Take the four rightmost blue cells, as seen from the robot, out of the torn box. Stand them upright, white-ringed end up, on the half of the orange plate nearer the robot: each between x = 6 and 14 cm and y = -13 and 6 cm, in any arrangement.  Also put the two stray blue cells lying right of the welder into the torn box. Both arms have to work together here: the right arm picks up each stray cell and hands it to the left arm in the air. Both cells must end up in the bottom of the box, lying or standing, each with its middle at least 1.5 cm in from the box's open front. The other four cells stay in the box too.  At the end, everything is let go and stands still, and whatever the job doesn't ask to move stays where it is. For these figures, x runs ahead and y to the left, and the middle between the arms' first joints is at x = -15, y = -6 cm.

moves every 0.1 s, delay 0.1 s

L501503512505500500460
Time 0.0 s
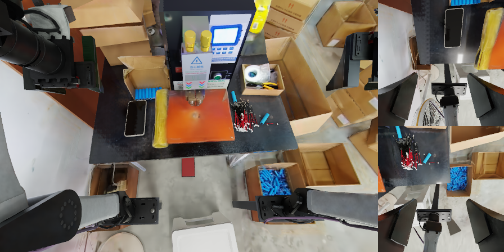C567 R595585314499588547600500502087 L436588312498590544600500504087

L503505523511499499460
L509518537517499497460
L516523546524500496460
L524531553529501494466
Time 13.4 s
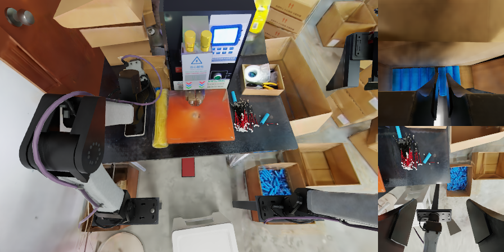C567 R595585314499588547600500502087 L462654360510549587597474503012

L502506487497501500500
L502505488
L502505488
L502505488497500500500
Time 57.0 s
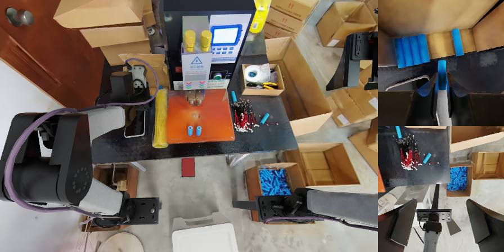C567 R595585314499588547600500502087 L458650343516568571599488490013

L482442435469478509490
L488442427466472508490
L499448429467468503490
L505453434469464498490
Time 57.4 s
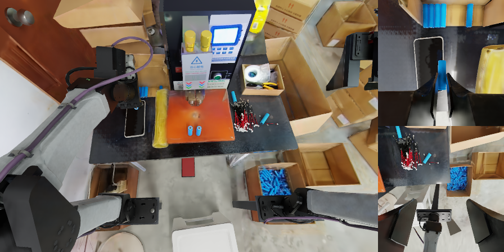C567 R595585314499588547600500502087 L455629326495586551599498513013

L511464443472459492490
L517472452475456488490
L522484459475455485490
L526488462475454483490
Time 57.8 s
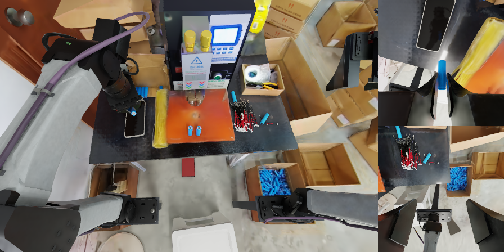C567 R595585314499588547600500502087 L457617313488595529590498544013

L533490470477455479490
L541490477479456475490
L552496488482457470490
L560499497483458466490
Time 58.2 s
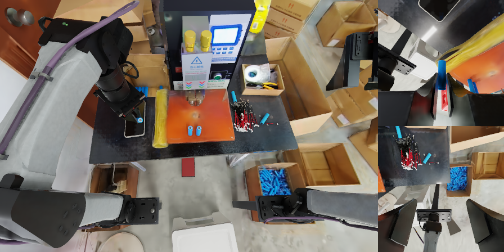C567 R595585314499588547600500502087 L464614304495600506565499576013

L568505505485460462490
L572512509485461460490
L569516511488466463490
L565513514492471466490
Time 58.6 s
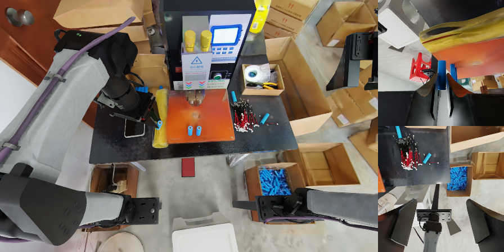C567 R595585314499588547600500502087 L479618300523597491532501595013

L549508514498480474490
L535504513502487482490
L525502513505493487490
L521502511505496490490
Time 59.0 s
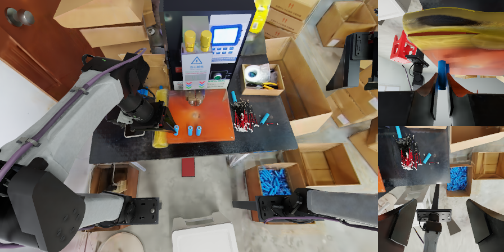C567 R595585314499588547600500502087 L489626300539592490514505599013

L518501509504497491490
L516500507503498491490
L513500507502498492490
L512500507502499493490
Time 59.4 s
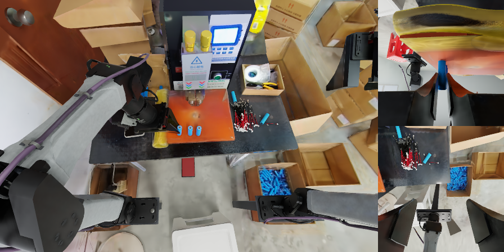C567 R595585314499588547600500502087 L491627300542590492513503599013

L511500506502499494490
L510499506501499494490
L510500506501499494490
L510499506501499495490
L509499506501499495490
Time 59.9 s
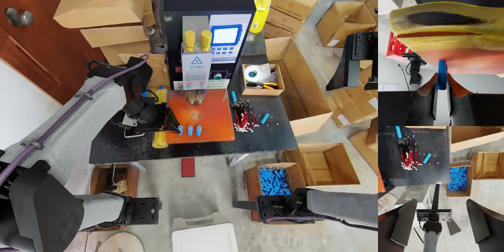C567 R595585314499588547600500502087 L492627300544590492513502599013

L507499505501499496490
L505499504500499497490
L503499502
hold
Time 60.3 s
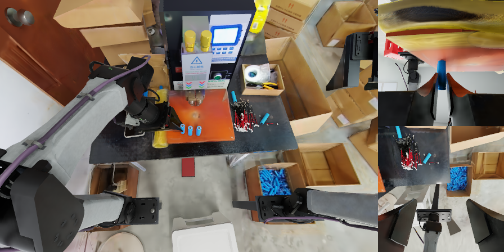C567 R595585314499588547600500502087 L494627302546589494512500599013

hold
hold
hold
hold
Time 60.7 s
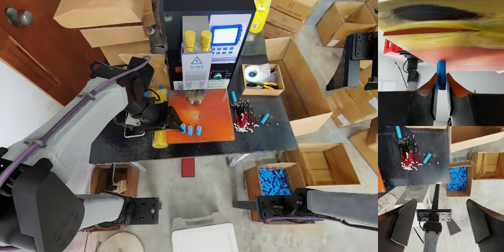C567 R595585314499588547600500502087 L494627302547588493512501599013

hold
R501503507504505499460 L500499500500500500518
R501505514508510498460 L500499500500500500518
R497519520512519498460 L496495496499501502516
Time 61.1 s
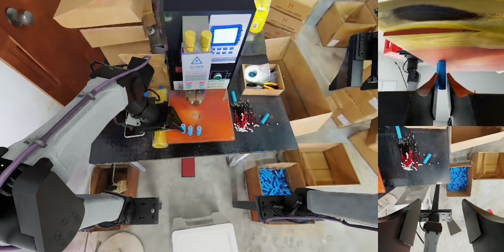C567 R595587315500588547600500500048 L494627302547588493512501599030

R492525524517526497483 L492490492498502503500
R485539525521532497490 L480484490500509510500
R483545529525537497500 L468480489503516516500
R481553531525539498500 L453483492508526527500
